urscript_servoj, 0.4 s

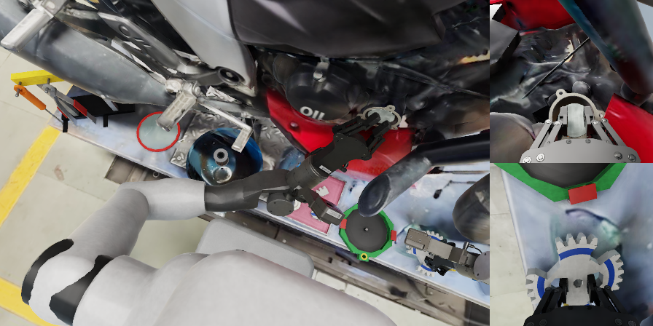R joints -15 70 -9 -101 -21 15 59, 313 -431 42, 18 0 -98, 98 -2 18, 25. L joints -25 17 67 -95 34 -9 54, 396 -89 439, 51 -40 76, 1 -88 -47, 20. Camera 106 39 904, 28 12 -95, 38 -92 0
servoj([-0.2633, 1.2139, -0.1550, -1.7712, -0.3597, 0.2577, 1.0352]) # right
rq_move(165) # right
servoj([-0.4412, 0.2987, 1.1677, -1.6496, 0.5869, -0.1651, 0.9345]) # left
rq_move(184) # left

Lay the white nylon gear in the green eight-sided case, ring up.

servoj([-0.2907, 1.2298, -0.1328, -1.7885, -0.3504, 0.2630, 1.0313]) # right
rq_move(255) # right
